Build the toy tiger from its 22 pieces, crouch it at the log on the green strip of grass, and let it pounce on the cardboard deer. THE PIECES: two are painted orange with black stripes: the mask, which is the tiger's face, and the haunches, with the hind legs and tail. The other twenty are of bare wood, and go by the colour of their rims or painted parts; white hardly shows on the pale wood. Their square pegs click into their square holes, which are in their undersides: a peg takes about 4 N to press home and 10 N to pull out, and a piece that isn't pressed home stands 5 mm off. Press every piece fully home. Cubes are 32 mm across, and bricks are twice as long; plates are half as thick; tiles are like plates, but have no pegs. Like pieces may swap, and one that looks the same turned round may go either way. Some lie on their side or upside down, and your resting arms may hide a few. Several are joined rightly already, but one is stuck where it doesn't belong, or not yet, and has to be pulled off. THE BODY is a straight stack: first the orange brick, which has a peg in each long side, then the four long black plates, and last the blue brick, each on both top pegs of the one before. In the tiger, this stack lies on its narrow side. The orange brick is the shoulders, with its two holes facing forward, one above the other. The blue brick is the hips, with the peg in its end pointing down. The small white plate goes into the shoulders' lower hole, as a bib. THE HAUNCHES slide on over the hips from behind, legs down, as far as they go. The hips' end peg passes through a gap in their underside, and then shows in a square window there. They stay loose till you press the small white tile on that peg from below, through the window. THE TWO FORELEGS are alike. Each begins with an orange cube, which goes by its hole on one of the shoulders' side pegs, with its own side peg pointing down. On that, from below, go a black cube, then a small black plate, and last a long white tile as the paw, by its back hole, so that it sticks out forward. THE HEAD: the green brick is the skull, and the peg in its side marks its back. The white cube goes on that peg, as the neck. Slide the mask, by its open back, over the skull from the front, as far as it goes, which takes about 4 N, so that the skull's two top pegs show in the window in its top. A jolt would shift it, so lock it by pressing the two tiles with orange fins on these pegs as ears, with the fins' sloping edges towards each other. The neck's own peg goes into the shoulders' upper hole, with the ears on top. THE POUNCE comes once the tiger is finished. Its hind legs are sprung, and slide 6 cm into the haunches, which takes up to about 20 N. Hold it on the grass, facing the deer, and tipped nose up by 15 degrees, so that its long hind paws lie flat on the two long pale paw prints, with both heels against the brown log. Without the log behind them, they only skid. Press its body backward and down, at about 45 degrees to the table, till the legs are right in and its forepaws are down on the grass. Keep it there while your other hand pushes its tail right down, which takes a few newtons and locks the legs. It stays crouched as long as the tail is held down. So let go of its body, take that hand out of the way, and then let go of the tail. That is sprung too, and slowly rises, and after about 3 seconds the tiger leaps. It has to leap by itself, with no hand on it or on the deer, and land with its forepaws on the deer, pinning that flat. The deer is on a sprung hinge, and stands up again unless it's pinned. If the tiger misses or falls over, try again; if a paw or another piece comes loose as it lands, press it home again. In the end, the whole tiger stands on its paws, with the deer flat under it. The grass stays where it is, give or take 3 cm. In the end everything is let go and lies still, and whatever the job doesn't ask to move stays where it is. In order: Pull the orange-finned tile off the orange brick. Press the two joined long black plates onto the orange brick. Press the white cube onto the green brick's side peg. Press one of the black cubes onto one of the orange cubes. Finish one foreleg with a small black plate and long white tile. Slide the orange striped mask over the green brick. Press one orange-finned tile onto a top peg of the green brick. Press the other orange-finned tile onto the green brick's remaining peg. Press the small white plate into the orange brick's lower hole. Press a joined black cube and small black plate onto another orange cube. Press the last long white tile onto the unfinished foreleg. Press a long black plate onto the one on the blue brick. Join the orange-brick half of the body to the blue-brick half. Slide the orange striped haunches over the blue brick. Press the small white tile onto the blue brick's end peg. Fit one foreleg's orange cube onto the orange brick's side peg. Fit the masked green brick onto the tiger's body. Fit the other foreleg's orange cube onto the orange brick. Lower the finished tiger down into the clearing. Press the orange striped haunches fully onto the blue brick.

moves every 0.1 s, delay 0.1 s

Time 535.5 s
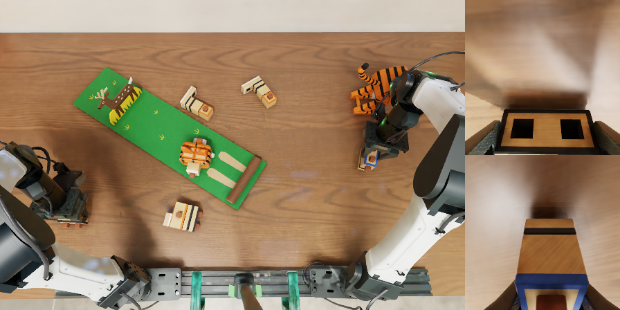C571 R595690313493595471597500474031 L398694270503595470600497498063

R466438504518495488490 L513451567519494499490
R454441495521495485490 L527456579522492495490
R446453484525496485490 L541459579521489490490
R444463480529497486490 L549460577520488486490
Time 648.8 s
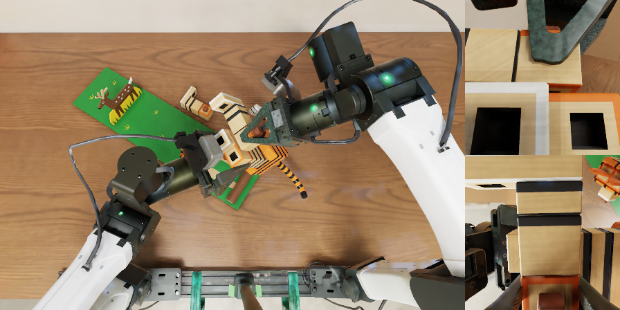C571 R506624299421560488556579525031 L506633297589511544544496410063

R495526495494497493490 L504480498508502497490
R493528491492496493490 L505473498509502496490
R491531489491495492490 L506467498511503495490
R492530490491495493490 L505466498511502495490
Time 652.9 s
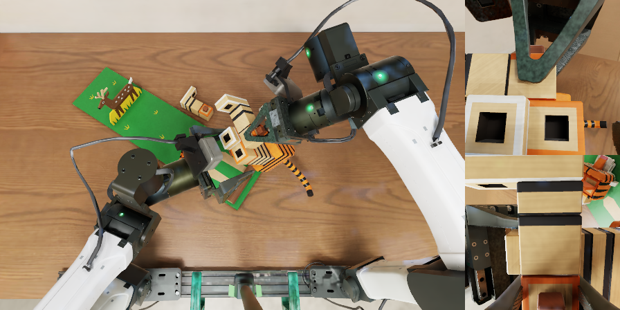C571 R509629302427568492565572525031 L505634296589510544544496410091

R494490493499497506490 L470507497498498506500
R494490493499497506490 L468506505500497511500
R494490493499497506490 L472514525502495523500
R494490493499497506490 L476509542508495532500
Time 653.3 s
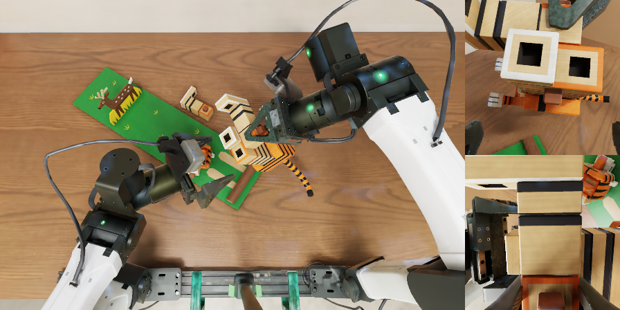C571 R509629302427568493565572525031 L495641296585523547550490414091

R494490493499497506490 L464513549512497540485
R494490493499497506490 L447522548513498545485
R495491494499497505490 L432524537513502545493
R497493495500498503490 L425522526511507544500
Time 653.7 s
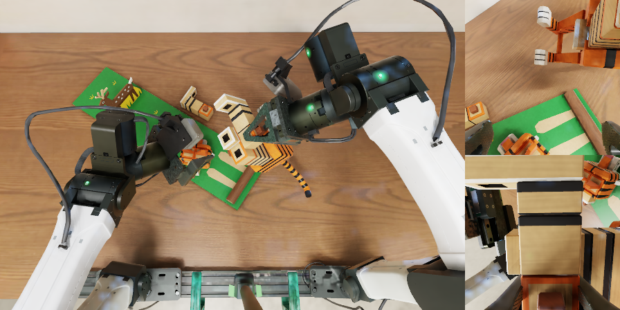C571 R508628302425566491563574524031 L482648307568554549555506417077

R498494496 L421519511506514541500
R498495497 L421517502502520538500
R498494497 L443515501496530536500
R498495497 L464515502490537536500
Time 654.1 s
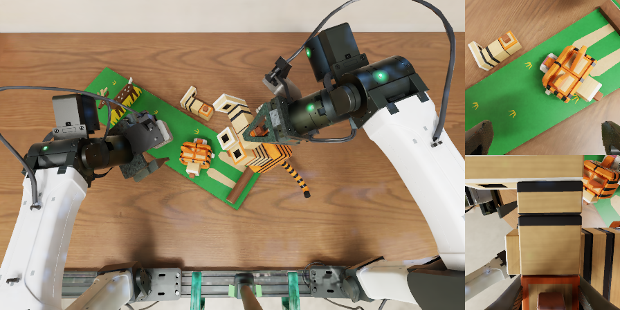C571 R508628301425565491562575525031 L457656308547579539543518411076

R498494497 L497515511488539535500
R498494497 L519516518488538536500
R498494497 L533516518490533534500
R498495497 L533516517493527532500
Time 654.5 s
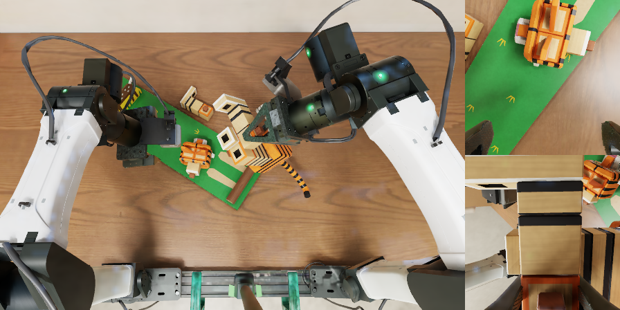C571 R508628301425565491562575525031 L459661311527596511500511401076

R498495497 L521519512496518525500
R498495497 L512523510498512519500
R498495497 L501523507499505512500
R498495497 L498521505500502508500
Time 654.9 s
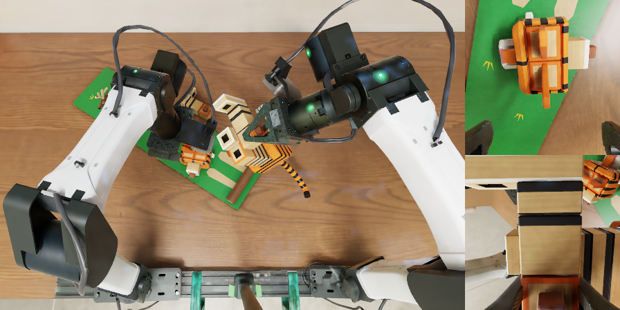C571 R508628301425565491562575525031 L469668314505600503476504403076

R498495497 L497515500498501505500
R499495498 L497513494496501504500
R499496499 L499511494495501503500
R499496499 L499511493495501503500
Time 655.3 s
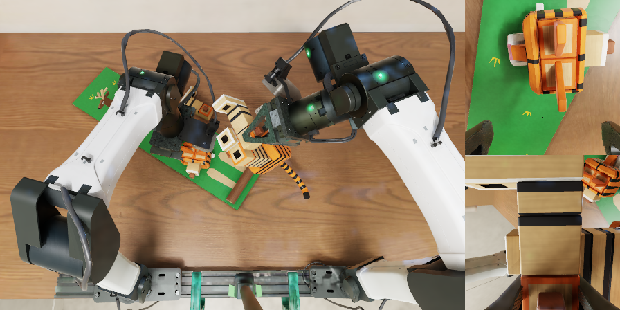C571 R508628301424565490561575524031 L468669316503600505476506403076

R499496500 L500510494495501503500
R500496500 L500510494495501503500
R500496500 L500510494495501503500
R499496500 L500510494496501502500
R499496500 L500509494496501502500
R500496500 L500508495496501502500
R500496500 L499507495496501502500
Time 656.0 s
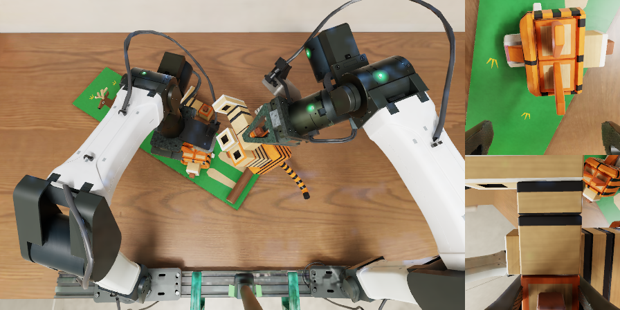C571 R508628301424565490561575524031 L468670316502600504476505403076

R499496500 L500507496497501502500
R499496500 L500506497
R500496500 L500505496497501502500
R500496500 L500506496497500501500
R500496500 L500505497
R499496500 L500505496
R499496500 L500506496497501501500
R500496500 L500505496
R500496500 L500505496497501501500
R500496500 L500505496
R499496500 L500505496
R499496500 L500505497
R500496500 L500505497
R500496500 L500505497
R500496500 L502515495498497501500
R499496500 L505525493499494500500
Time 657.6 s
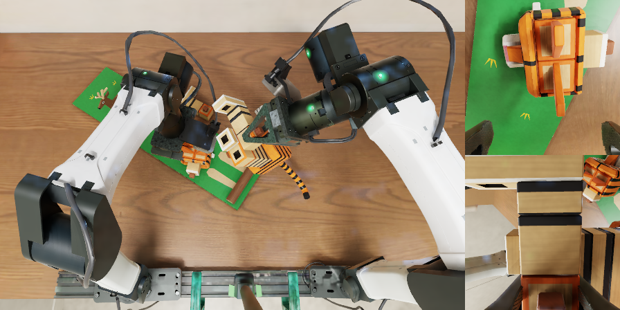C571 R508628301424565490561575524031 L468671316502600504476504403076

R499496500 L504533492498493500500
R500496500 L503534492498494500500
R500496500 L501530494498496500500
R500496500 L501526493497497501500
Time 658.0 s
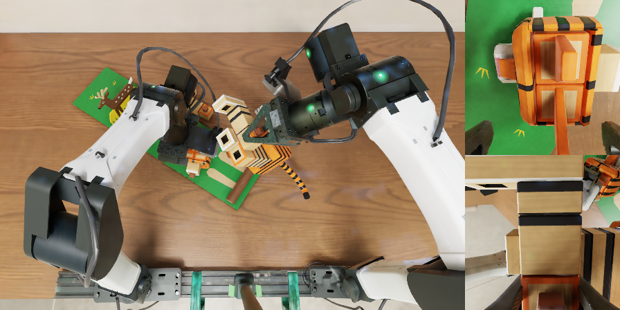C571 R508628301424565490561575524031 L469681315502600506482506402076

R499496500 L501516494497499501500
R499496500 L501509495
R499496500 L500505496
R500496500 L500505496
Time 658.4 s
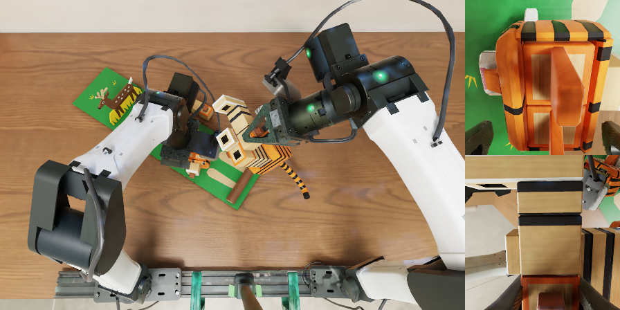C571 R508628301424565490561575524031 L470684314502600504482505402076

R500496500 L500505496
R500496500 L500505496
R500496500 L500505496
R500496500 L500504497
R500496500 L500504497
R499496500 L500503498
R499496500 L500502498
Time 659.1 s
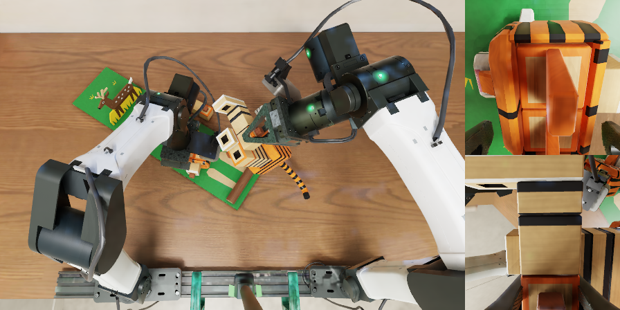C571 R508628301424565490561575524031 L469684314502600504482504402076

R500496500
R500496501
R500496501
R500496500
R500496500
R500496500
R500496500
R500496500
R499496500
R500497500
R500498500
R500498500
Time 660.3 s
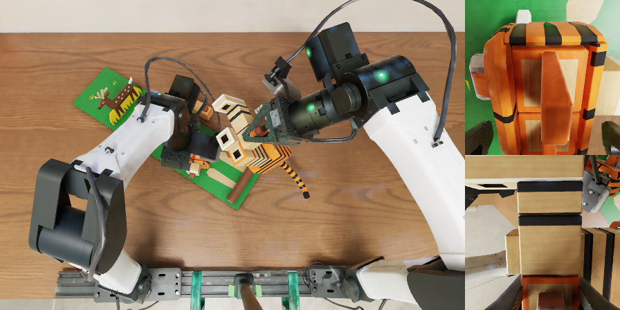C571 R508627301424565490561575525031 L470685313502600503482503402076

R500498500
hold
R500497502496504500490 L500500500500500500460
R499495505491508499490 L500500500500500500460
R499493510480516497490 L500500500500500500460
R498495515472522496490 L500500500500500500460
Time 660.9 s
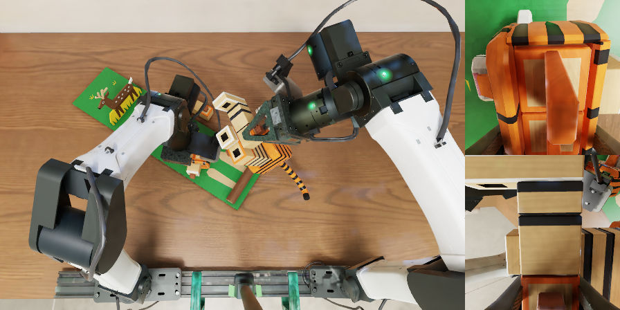C571 R508625301424564491562576520031 L470685313502600503482503402051

R497503521463528494490 L500490500500500500460
R498510524457532493490 L500479500500500500460
R500520526454536492490 L502459509502496496490
R501526527454538491490 L505441521506492492490
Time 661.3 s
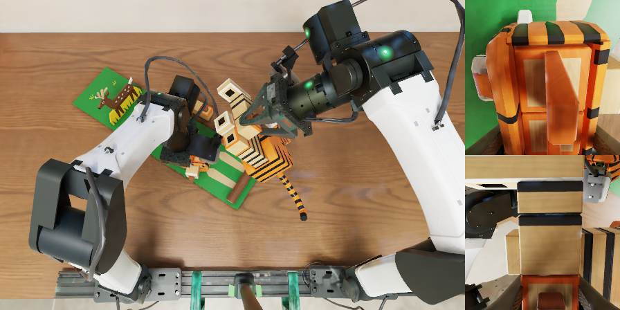C571 R506623306424564489565572476031 L469683310500600497483497402051

R502535525455537491490 L492428532512483484490
R502541524457535491490 L475424531512476478490
R504545521460532491490 L457423520512473475490
R506550516461530491490 L455422514514474474490
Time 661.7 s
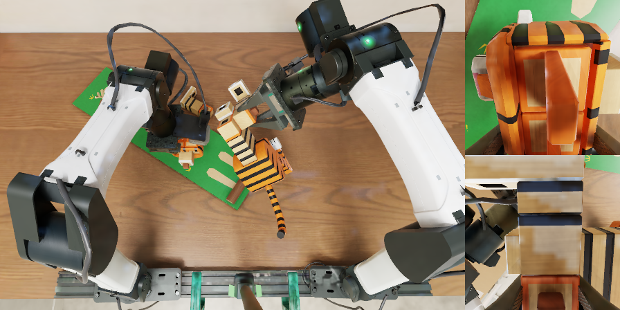C571 R506627311424564490556556439031 L463668316510599501501501400051

R506550512464526491490 L459420506516476474490
R507547509468523491490 L463418504519477475490
R507541506473519492490 L492426521519482479490
R507537505477516493490 L520435539517487484490
